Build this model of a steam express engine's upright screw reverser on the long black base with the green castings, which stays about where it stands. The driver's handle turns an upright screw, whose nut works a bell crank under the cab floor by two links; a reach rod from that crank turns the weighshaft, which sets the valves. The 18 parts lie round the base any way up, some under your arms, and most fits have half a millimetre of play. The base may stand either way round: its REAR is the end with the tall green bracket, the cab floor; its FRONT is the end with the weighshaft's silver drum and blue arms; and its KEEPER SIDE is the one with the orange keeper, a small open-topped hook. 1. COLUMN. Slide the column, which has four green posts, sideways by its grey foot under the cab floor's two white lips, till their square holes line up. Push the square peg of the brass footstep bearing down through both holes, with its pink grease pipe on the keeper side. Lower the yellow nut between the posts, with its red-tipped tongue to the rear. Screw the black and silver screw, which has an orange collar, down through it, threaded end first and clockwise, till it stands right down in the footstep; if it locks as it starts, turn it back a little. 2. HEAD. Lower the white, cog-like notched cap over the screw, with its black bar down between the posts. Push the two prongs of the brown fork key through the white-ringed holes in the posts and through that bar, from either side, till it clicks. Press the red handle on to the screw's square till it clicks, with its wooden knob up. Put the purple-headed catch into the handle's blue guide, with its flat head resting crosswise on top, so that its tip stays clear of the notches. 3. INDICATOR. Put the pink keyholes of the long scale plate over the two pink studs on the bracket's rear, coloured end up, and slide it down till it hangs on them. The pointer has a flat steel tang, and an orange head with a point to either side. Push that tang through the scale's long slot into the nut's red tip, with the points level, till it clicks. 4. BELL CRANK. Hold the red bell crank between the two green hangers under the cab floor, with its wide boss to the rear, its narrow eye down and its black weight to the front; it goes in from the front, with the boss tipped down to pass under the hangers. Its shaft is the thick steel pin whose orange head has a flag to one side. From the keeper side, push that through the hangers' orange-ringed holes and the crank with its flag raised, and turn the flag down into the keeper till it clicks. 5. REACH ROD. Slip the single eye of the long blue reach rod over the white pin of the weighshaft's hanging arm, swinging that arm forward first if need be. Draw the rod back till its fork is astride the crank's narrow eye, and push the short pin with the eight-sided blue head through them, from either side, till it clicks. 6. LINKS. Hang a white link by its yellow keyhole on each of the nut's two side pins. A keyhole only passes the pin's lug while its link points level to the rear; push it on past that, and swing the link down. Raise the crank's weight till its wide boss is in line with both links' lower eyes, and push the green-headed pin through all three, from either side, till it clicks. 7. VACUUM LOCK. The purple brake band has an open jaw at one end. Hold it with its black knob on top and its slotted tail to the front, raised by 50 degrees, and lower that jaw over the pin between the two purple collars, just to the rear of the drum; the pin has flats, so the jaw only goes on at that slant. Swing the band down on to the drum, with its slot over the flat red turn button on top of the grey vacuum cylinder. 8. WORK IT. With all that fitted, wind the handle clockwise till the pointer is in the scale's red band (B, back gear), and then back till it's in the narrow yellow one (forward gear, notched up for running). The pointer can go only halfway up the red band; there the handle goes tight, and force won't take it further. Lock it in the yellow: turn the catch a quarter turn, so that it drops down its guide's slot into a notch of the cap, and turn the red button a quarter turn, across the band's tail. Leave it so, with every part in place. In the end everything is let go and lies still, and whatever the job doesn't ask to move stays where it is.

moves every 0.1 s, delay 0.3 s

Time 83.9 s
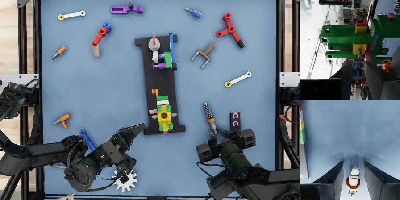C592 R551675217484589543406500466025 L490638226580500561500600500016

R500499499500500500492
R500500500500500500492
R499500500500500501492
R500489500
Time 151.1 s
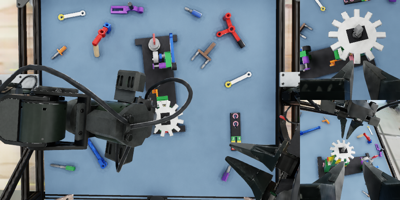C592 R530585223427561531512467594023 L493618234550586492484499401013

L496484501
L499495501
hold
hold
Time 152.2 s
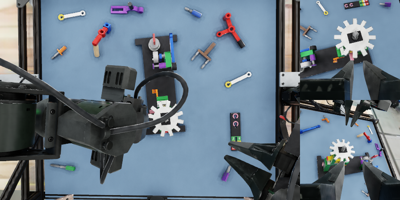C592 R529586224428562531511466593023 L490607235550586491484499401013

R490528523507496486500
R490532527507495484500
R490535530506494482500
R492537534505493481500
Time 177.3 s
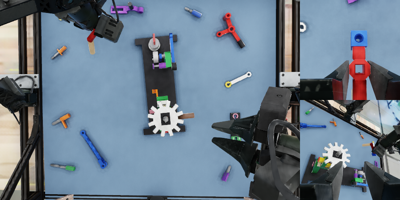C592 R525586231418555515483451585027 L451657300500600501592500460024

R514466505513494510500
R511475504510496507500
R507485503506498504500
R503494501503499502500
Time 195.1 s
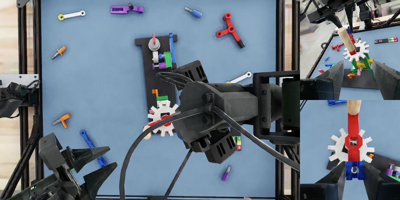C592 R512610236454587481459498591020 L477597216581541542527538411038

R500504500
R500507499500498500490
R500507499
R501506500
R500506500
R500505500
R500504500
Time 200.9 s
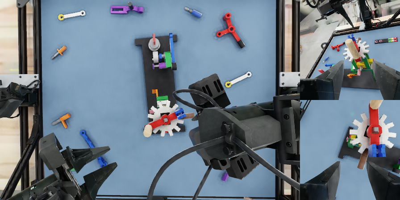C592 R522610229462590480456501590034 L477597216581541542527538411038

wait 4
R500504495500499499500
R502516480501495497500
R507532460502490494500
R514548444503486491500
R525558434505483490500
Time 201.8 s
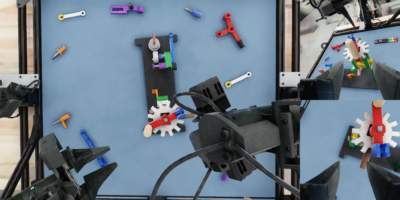C592 R522611228462591481456501590034 L477597216581541542527538411038

R538565430507481489500
R551568434509480489500
R559566445510480491500
R561560458510482493500
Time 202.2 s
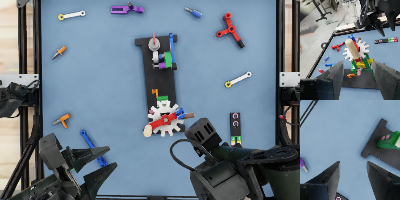C592 R529628208476595479441503580034 L477597216581541542527538411038

R557551472510484495500
R546538483508488496500
R528523493505493498500
R511509498501497499500
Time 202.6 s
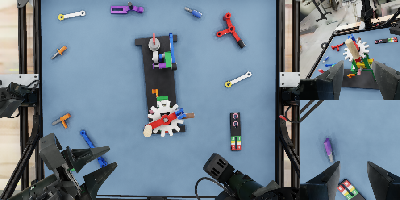C592 R555656185494599490419501559034 L477597216581541542527538411038

R502503500
hold
hold
hold
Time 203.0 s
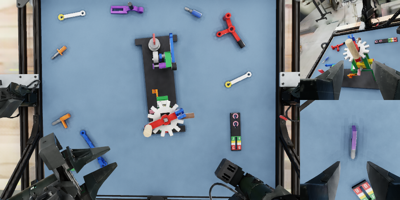C592 R565664182497600495415500552034 L477597216581541542527538411038

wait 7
R499503500501500500489
R499508499501499500489
R499509499500499500492
R499509499
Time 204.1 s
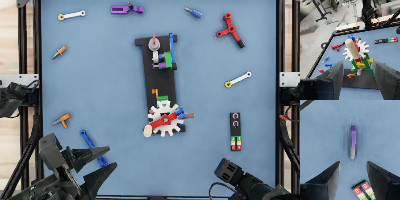C592 R565664182497600495415500552034 L477597216581541542527538411038

R500506499
R500505500
R500506500
R499507500
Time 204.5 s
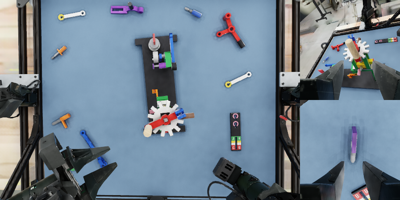C592 R565667182497600495414500551023 L477597216581541542527538411038

R499507500
R500505500
R500504500
R500504500
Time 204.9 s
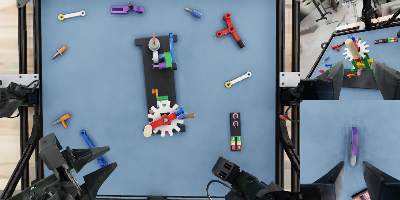C592 R565670182497600495414500551023 L477597216581541542527538411038

R500504500
R500503499
R500504499
R499503499
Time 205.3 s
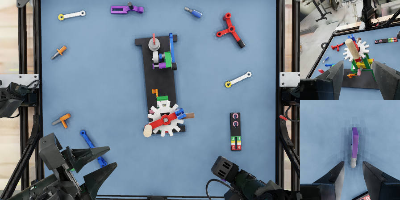C592 R565672182497600495414500551023 L477597216581541542527538411038

R500503500
R500502501
R500503500
R500503500
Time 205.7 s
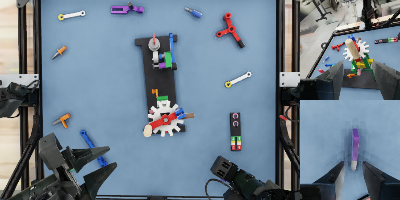C592 R565673182497600495414500551023 L477597216581541542527538411038

R500503500
R500502500
R500503500
R500503500
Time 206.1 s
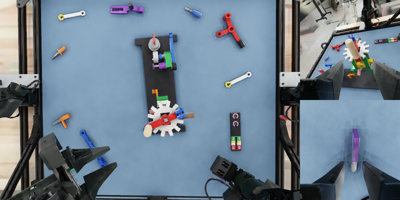C592 R565674182497600495414500551023 L477597216581541542527538411038

R500503501
R500502500
R500502500
hold
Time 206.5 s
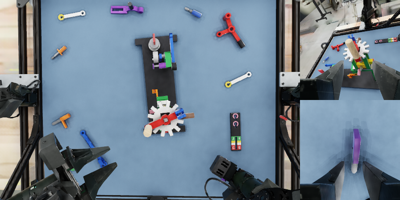C592 R565675182497600495414500551023 L477597216581541542527538411038

hold
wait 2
R500500500501499501476
R500501500501499500476
R500500500500500500488
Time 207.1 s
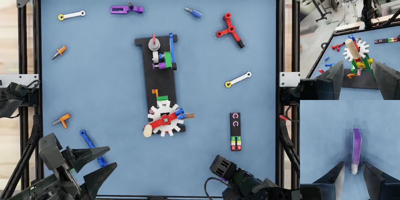C592 R565675182497600495414500551023 L477597216581541542527538411038

R500500501500500500494
R500500501500500500494
R500500500500500500494
R500489500
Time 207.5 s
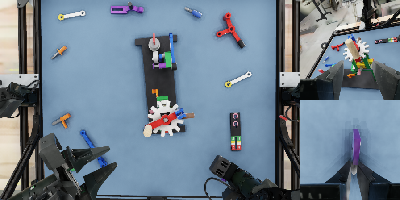C592 R565675182497600496414500551007 L477597216581541542527538411038

R501478500
R500471500
R500471500
R500483499
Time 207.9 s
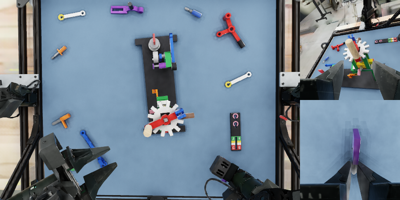C592 R565673182497600496414500551007 L477597216581541542527538411038

R500494499
hold
hold
R496499500499500501494
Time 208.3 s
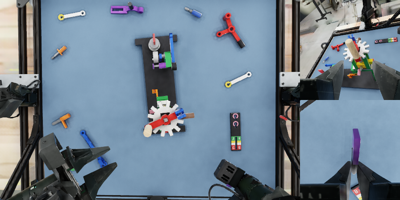C592 R565664182497600496414500551007 L477597216581541542527538411038

R488497503498499506494
R476493507498498513494
R464487511499497520494
R455481516500497525494
R450474524501498529494
R447466531503501533494
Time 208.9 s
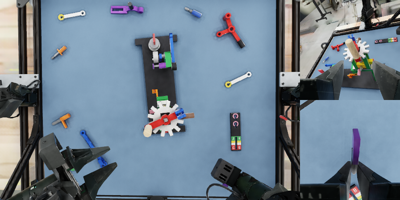C592 R558662183486599493413491549007 L477597216581541542527538411038

R448458540506504535494
R453451548508507536494
R461446556510511535494
R472443562512515533494
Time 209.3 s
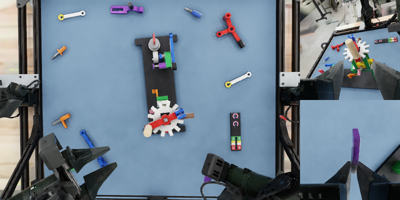C592 R538651193447585493424456547007 L477597216581541542527538411038

R484443566513518530494
R497447568512521527494
R508452565511522523494
R515459559509522519494
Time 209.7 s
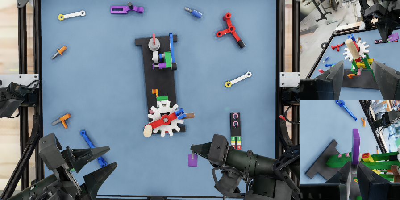C592 R522630215415550513461421548007 L477597216581541542527538411038

R519467552507521515494
R520476542505518511494
R518483531503513508494
R512491518502508504494
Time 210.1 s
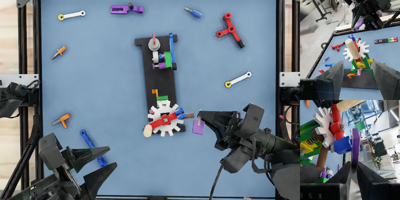C592 R524611240412518544501409541007 L477597216581541542527538411038

R505497507501503502494
hold
hold
hold
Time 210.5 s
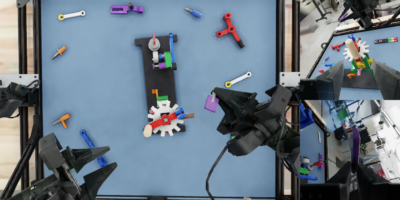C592 R529605250419508558516408535007 L477597216581541542527538411038

hold
hold
R501493507500503502494
R505478523500507509494
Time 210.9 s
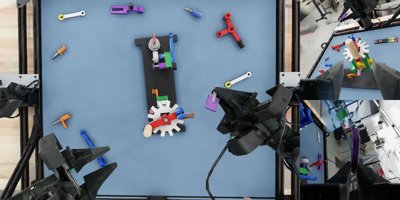C592 R529605251419507558517408535007 L477597216581541542527538411038

R510467536501511513494
R510472532502510511494
R506486515501505505494
R501497503
hold
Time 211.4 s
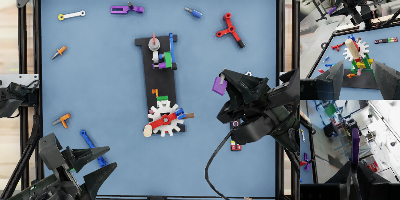C592 R531596261425498567531411532007 L477597216581541542527538411038

hold
hold
L502500500497499500500
L508500501491498498500
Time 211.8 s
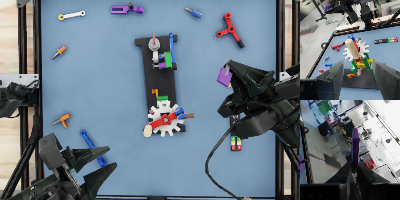C592 R532594263427496568534411531007 L477597216581541542527538411038

L515500503482496496500
L523499505473494494500
L529496507466493492500
L534492509462492490500
L537487511459492488500
